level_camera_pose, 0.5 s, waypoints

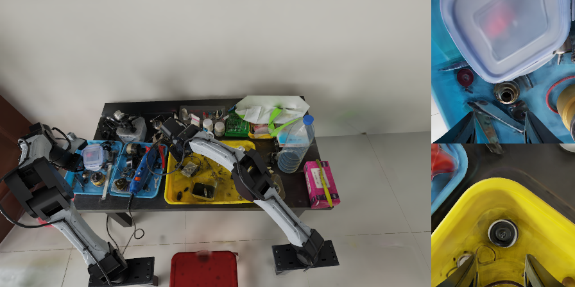R -164 870 530, -24 91 35, 78 -3 62, 37. L -578 858 460, 1 99 15, 96 3 -28, 39. Camera 925, -2 84 55, 100 3 0
R459717383476591535578497562037 L355715365501599515596503472039

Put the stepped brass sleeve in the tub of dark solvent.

R457719383474591532577499564036 L356720365505599513596499472040
